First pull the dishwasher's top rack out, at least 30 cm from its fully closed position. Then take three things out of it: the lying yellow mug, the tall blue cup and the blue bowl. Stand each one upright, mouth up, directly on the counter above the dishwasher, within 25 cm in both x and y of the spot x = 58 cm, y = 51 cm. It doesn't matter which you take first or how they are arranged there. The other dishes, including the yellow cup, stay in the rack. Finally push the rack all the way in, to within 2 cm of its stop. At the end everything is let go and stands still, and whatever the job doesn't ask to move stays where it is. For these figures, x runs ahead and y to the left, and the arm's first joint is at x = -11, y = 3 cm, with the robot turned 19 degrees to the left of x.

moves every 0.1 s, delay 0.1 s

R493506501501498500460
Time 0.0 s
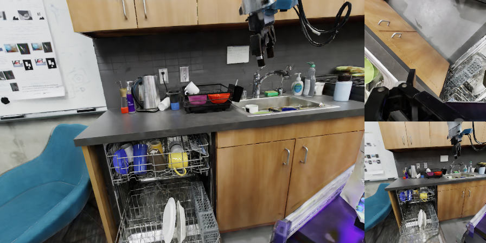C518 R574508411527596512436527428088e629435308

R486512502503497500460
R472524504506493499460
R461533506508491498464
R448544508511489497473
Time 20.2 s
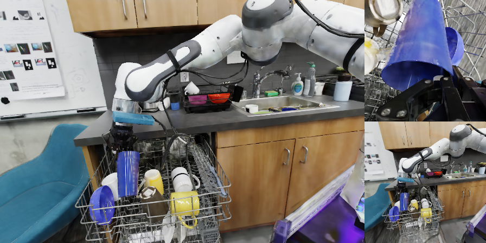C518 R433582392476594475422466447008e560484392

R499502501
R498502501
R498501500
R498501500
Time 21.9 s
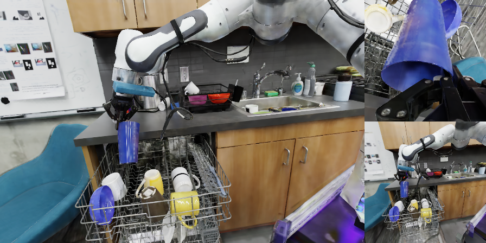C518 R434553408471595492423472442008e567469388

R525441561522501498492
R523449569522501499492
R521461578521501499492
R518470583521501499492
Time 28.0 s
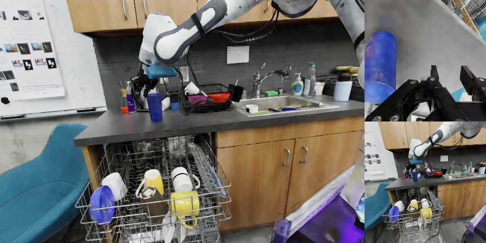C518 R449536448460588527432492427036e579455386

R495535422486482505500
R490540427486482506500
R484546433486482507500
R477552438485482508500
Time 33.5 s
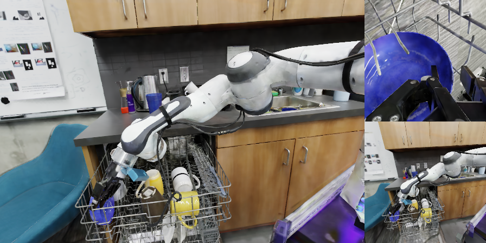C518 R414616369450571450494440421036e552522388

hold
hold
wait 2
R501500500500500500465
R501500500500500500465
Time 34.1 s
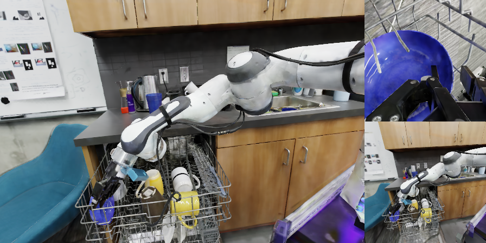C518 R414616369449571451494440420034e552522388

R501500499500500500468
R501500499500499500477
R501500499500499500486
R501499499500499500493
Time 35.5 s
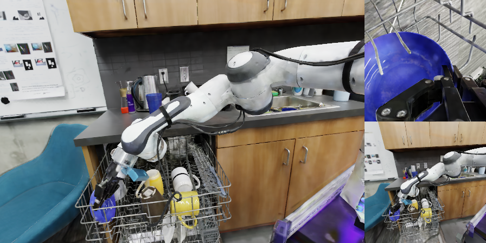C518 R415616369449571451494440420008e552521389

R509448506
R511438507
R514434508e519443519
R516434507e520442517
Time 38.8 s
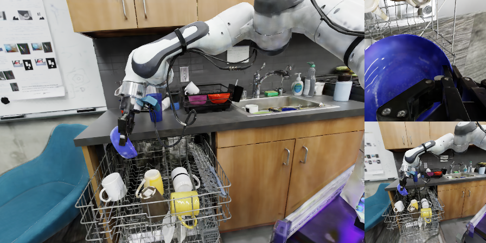C518 R443565392479589460508461408007e570475395

R553468565526476486494
R553472566526475486494
R553477567526475486494
R553480568525475486494e506474480
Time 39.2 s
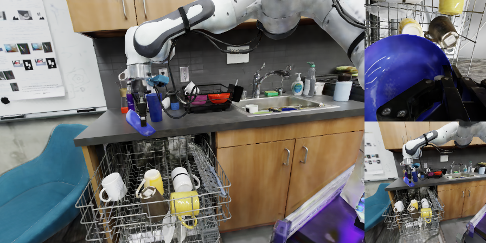C518 R461555409501598481524481405007e573465391

R553484569524475486494e507475481
R554488569525475485494
R555493568525474485494
R555496566525474484494
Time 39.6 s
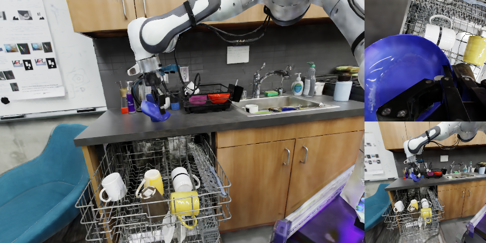C518 R477550429517598505543497410007e576458386

R556501565524473484494
R556505566524473484494
R554508566523473485494
R553510565523472486494
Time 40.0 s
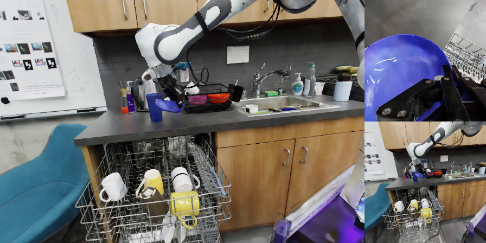C518 R496549449531589533562508422007e580452383

R548512560521473487494
R544513554519474488494
R532523541514477490494
R522532530510480492494
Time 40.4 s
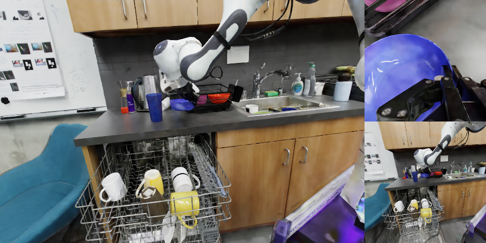C518 R514552469535574558578512439007e585449382

R507539516506485496494
R496542507503489499494
R487539501501492502494
R482535500500494503494e487515511
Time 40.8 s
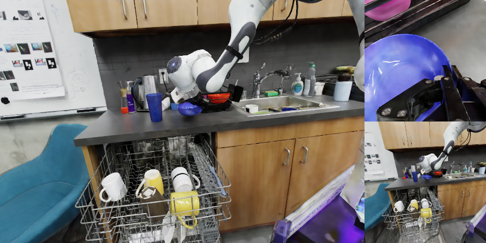C518 R522560475534566567585509448007e586450383

R480529499499494503494e488513508
R479524500499494503494
R479518500500494503494
R479515501500495504494
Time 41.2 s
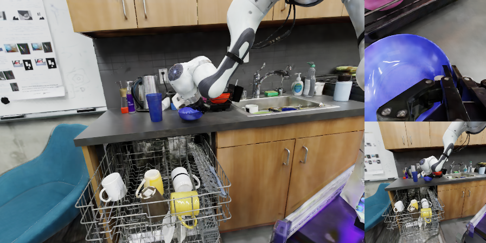C518 R523565474534566567585509448007e584451385

R480514501499495504494
R480514501499495504494
R480514501499495503494
R480514501499495503494
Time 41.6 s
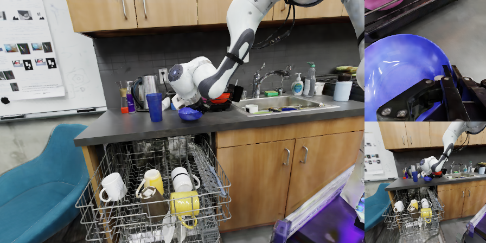C518 R522566474533566568585509449007e584452385

R483513501499496503494
R488509502499497502494
R493505503
R497503502
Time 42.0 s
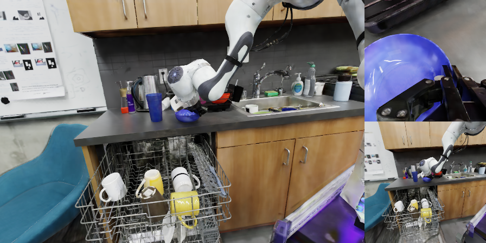C518 R518568474529567569587512452007e583453386

R499503500
R500502499
R501502499
R501502499
R501502499
R501502499
R501502499
R501502499
R501502499
R501502499
R501502498500500499540
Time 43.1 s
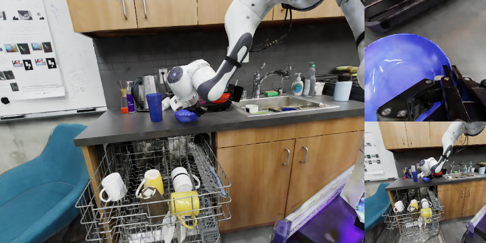C518 R517568475528567569587512452007e583454386

R501502498500500499540
R501501499500500500540
R501495501501500500540
R500490503502500501540
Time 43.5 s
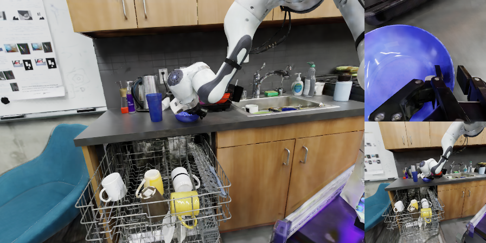C518 R517572474529568567587510452031e582455387

R500489503502500501540
R500489502502500501540
R501491501501500500536
R501494500501500500527
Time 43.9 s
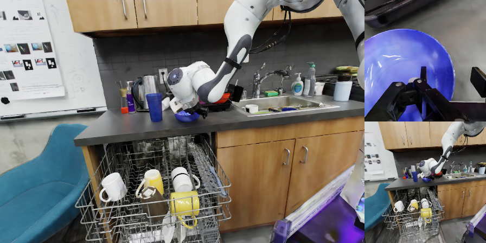C518 R517570475529567568587511453066e582454387

R502497499500500500518
R502500498500500500510
R502501498
R502502498
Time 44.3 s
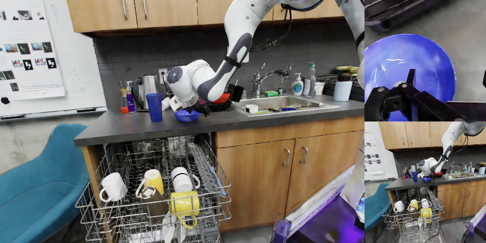C518 R517569475528567569587511453088e583454386

R502501498
R502501498
hold
hold
hold
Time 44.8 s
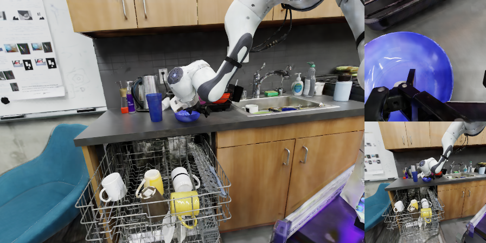C518 R517569474529567569588511453088e583454386

R498492495
R496486490
R491475478499502501500
R487466465497503502500
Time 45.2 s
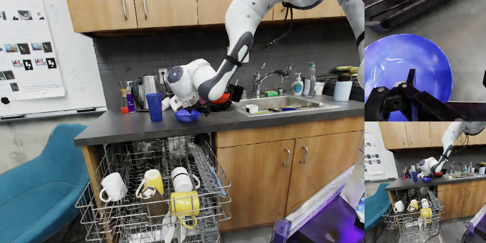C518 R517567474528567569588512453088e583452385

R486470450492507504500
R488476440488511505500
R490486430482515507500
R490494424478518508500
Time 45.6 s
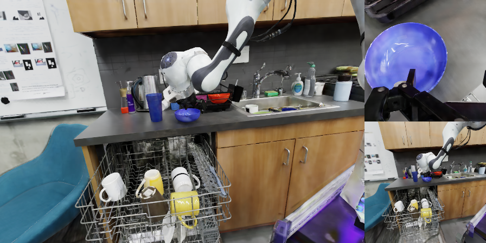C518 R511559461527574562583515447088e584447379

R489502421476520510500
R489508420474521511500
R489518421474521511500
R489526422473522512500
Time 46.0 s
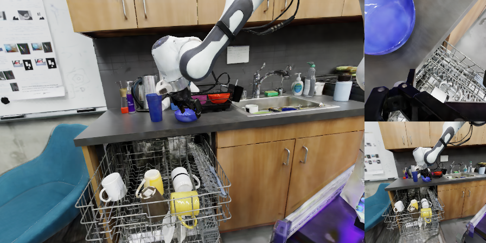C518 R505560438526589538570510429088e585444374

R487540426474522513500
R485551429474522514500
R484564435474522514500
R483573439474521513500e492530538
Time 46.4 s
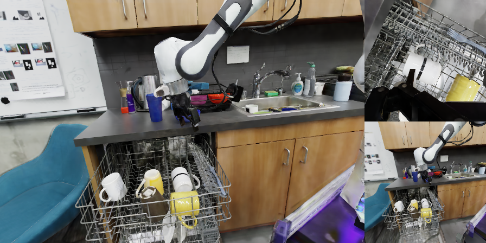C518 R503570417518598511553500415088e586444376

R482578443474520513500e489538545
R481580446475519513500
R482576452478518511500
R482572457479517510500
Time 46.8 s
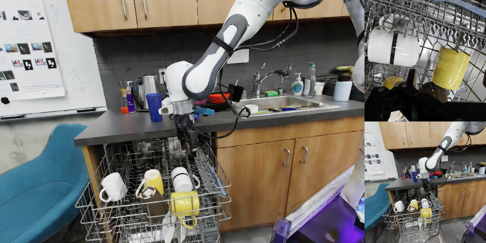C518 R499591401504599487538486409088e585452386

R483562464482514508500
R484554471484512507500
R486541478488509505500
R486532483490508504500
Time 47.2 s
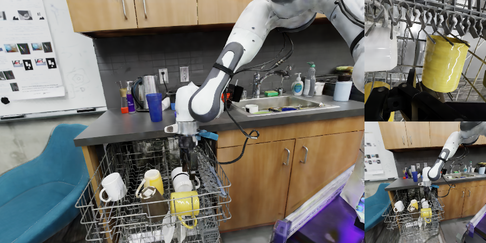C518 R497609392493596473529476407088e583464396

R487520490493506502500
R488512494494504501500
R490507496496503500500
R491505497496502500500
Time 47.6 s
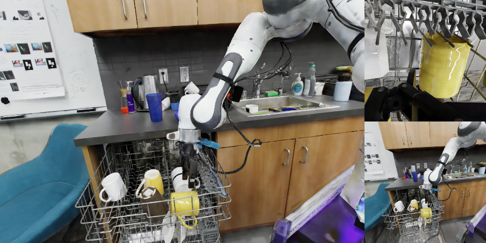C518 R496614389489594469526472408088e582470400

R492504496497502500500
R492504496497502500500
R493504496497501500500
R494503496
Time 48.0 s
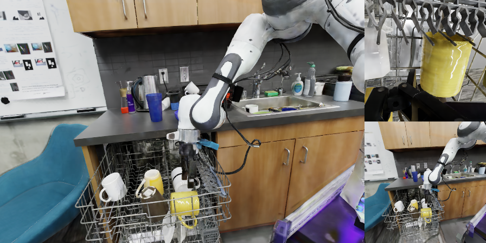C518 R495615389489594468524471407088e582471400

R496502496
R498501497
hold
R502499500
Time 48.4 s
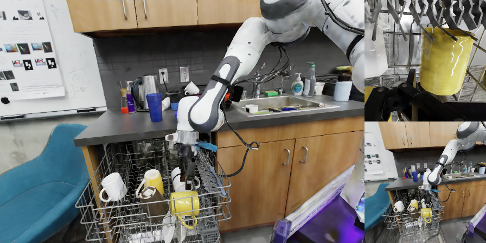C518 R493616388488593466524469408088e581473401

R503498500
R502498501
R502498501
R502499501
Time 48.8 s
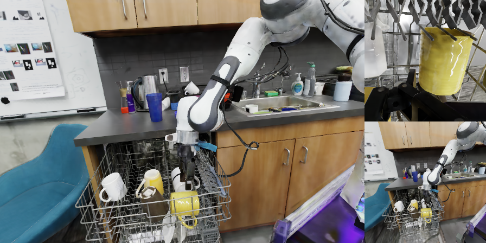C518 R493616388488593466524469408088e581473401

R502499501
R502499501
R502499501
R502499501
R499507497500503499500
R495515494500506500500
R493526491501507500500
R490534489501508500500
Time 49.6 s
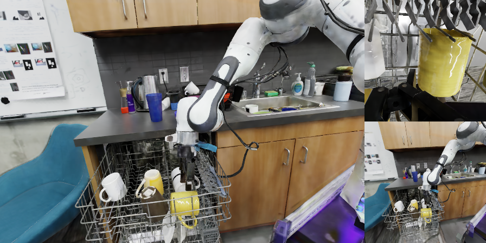C518 R494617387489593465523469408088e580473401

R488539487500507501500
R488540488500506502500
R488536491500505502500
R490531494500504502500
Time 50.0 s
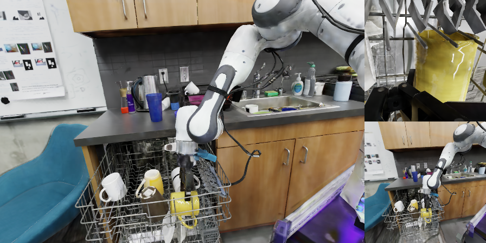C518 R493625383489594466520469407088e575477400

R491522498500504502500
R492516500500504502500
R493511501501504502500
R494509501501504502500
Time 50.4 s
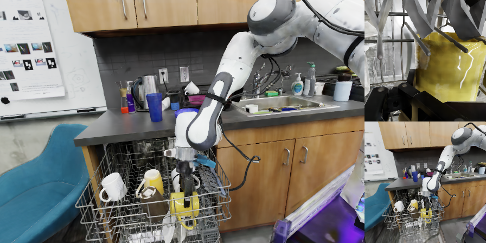C518 R492629382489593466519468407088e572481400

R495509501501503502500
R495509501501503502500
R496508500501502502500
R497507500
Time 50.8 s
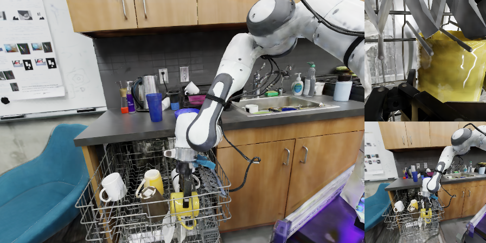C518 R491630382488593466518469407088e572482401

R498504500
hold
hold
R500498501
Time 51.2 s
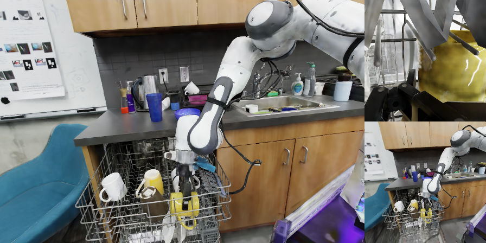C518 R490632382486593467517469406088e572484401

R500498501
R500498501
R500498501
R500498501
R500498501
R500498501
R500498501
R500498501500500500460
R501498501500500500460
R501498501500500500460
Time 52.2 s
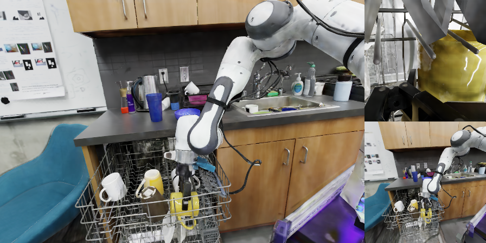C518 R490632382486593467517469406085e572484401

R501499501500500500460
R501499501500500500460
R501499501500500500460
R501499501
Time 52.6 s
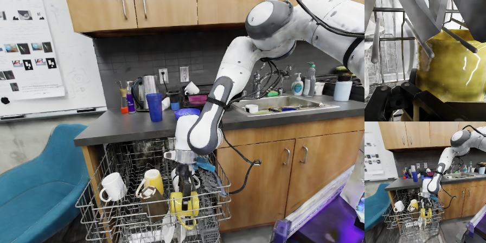C518 R490632382486593467517469406084e572484401

R501499501
R501499501
R501499501
R502493502
R503486503
R504474504
R505463503
R507449501
R510439498
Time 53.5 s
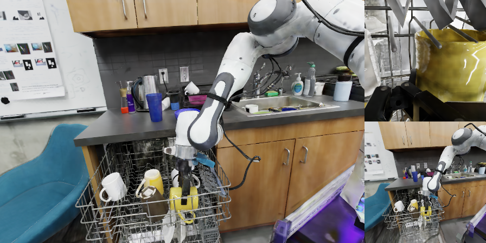C518 R489627386485594468517471406084e574480401

R511434496498499498490
R512433496498499498490
R513440494498499497490
R514448494498498497490
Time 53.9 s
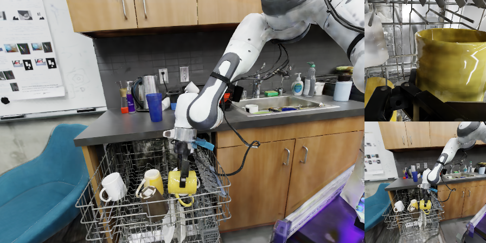C518 R489610389484594469516471406084e582469399

R513460492498498498490
R512469491498498498490
R510481490497498498490
R508488489497498499490
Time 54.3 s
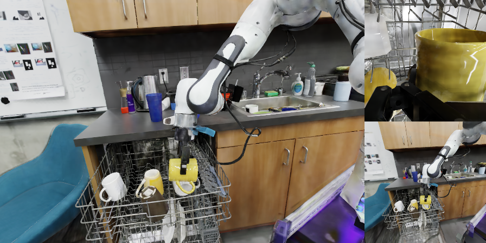C518 R491599390485594470515472405084e587461396

R506492489497497499490
R504494488497497499490
R503494489497498499490
R503493489497498500490
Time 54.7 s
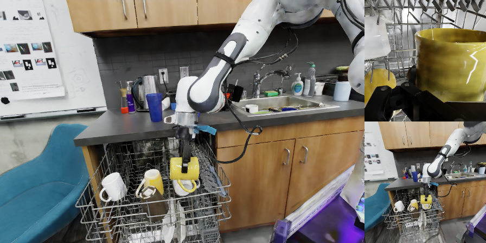C518 R492598390485594469515471405084e588460395

R502494492
R503495495
R502498498
R501499500
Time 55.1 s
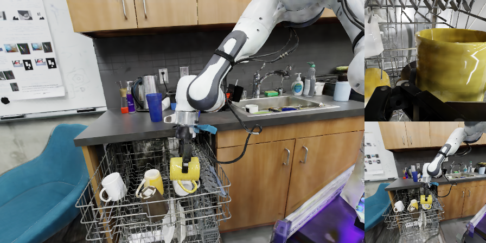C518 R493596387486593467517469406084e588459395

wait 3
R496496503503498499490
R494492506506495498490
R488483512511491495490
R482476518516487494490
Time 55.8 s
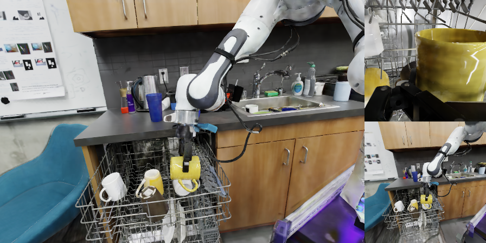C518 R493595387487594468519470406084e588458393

R474467525522484492490
R470462531527482491490
R468459535530481490490
R467457537531480489490
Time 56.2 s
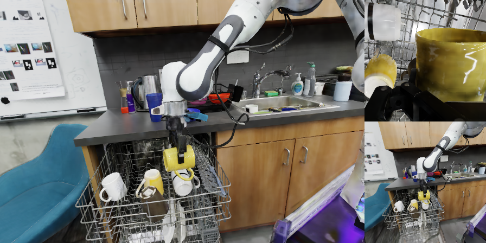C518 R488586392498599483534485407084e583453385

R467457538531480490490
R466457539531481490490
R465459541531481491490
R464460542531481491490
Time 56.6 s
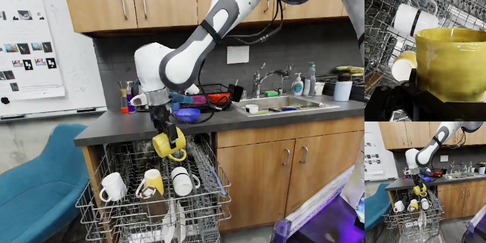C518 R480572400509599513555506417084e576449375

R462464543531481491490
R461467544530480491490
R459472545529479491490
R456477547529478491490
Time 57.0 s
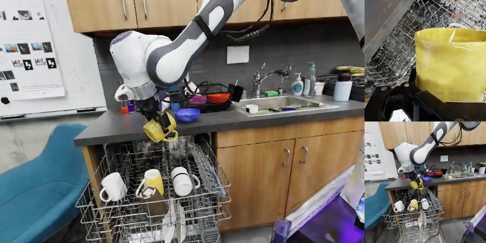C518 R472560410513589544572522434084e571450370

R453485549528478490490
R451491550528478490490
R449497552528478490490
R447500553528477490490
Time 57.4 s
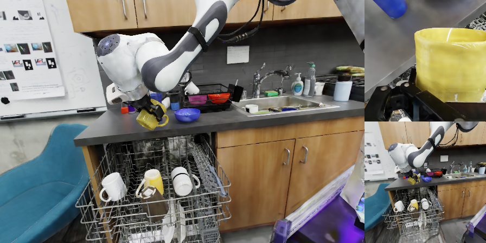C518 R463551423508572569586529459084e565453367

R446504555529477489490
R444507556529477489490
R442510556529477489490
R440512555528476490490
